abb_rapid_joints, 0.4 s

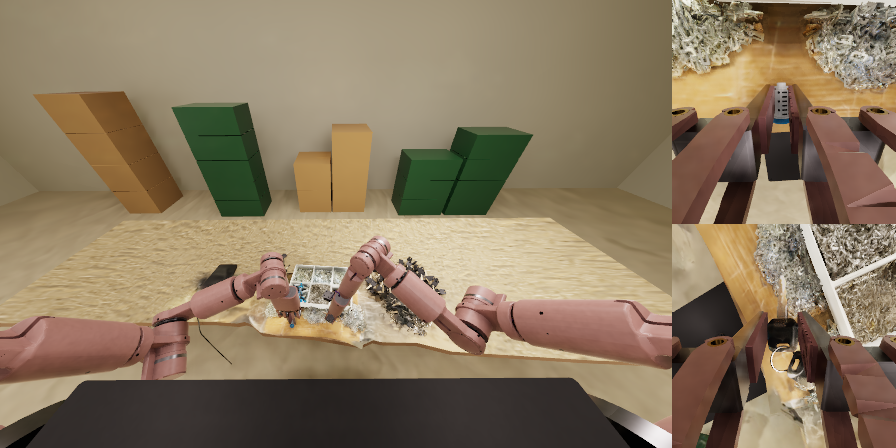R joints -53 109 64 -75 13 95 -11, 379 11 78, 12 23 -97, 88 -48 0, 23. L joints -114 -102 142 -91 -16 104 -69, 387 155 30, 2 -2 -100, -6 -100 2, 10. Torso joints 189. Base. Camera 56 -5 734, 79 0 -61, 0 -100 0
T_ROB_R: MoveAbsJ [-52.6,108.5,63.6,-75.0,12.6,94.6,-11.4], vmax, fine, tool0;
T_ROB_R: g_MoveTo 23.0;
T_ROB_L: MoveAbsJ [-114.3,-101.8,142.4,-90.9,-15.7,104.3,-69.1], vmax, fine, tool0;
T_ROB_L: g_MoveTo 10.5;
Set_torso [188.9];
Set_base [0.0,0.0,0.0];

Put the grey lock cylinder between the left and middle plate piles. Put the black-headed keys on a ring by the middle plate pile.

T_ROB_R: MoveAbsJ [-52.8,114.5,64.0,-60.3,6.5,82.7,-7.5], vmax, fine, tool0;
T_ROB_R: g_MoveTo 10.0;
T_ROB_L: MoveAbsJ [-114.1,-101.8,142.5,-90.3,-15.5,103.7,-69.0], vmax, fine, tool0;
T_ROB_L: g_MoveTo 26.1;
Set_base [0.0,0.1,0.0];
